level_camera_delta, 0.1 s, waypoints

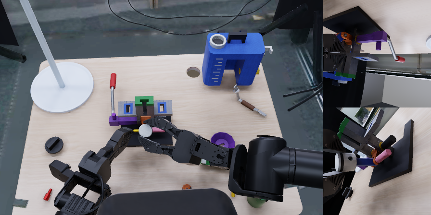R -42 786 422, -76 37 54, -35 46 -82, 38. L -98 802 426, 46 24 85, 1 -96 27, 0. Camera 906, 0 84 54, 100 0 0

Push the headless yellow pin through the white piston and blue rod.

R500500500500499500462 L512501500500500500500
